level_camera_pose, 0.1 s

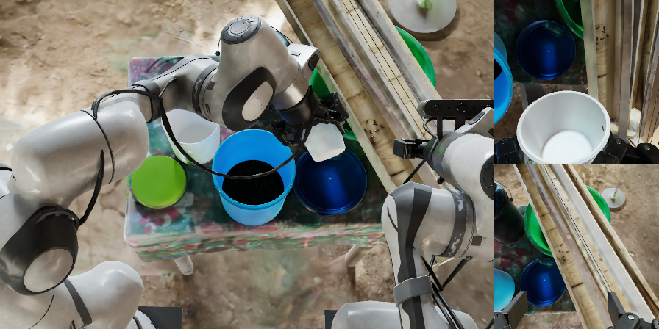R 338 1079 416, -1 88 48, 100 1 0, 88. L 154 1149 454, 47 86 -19, 87 -42 28, 77. Camera 1471, 0 94 33, 100 0 0
R584770354499588548600501500088 L538787363547586481587458528077

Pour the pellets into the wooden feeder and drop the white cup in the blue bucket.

L516795360517598494596485522037
